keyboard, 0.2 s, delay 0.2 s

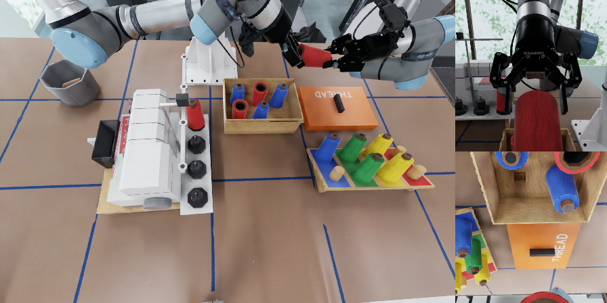R 241 397 512, 74 68 3, -4 0 100, 81. L 326 405 517, -95 30 -5, -5 0 100, 49. Camera 705, 4 91 42, 100 -5 0

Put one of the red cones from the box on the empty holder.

R> a37 r1 w1 k9 q9 j1 x1 L> a26 r1 s27 i11 q5 l2 x40
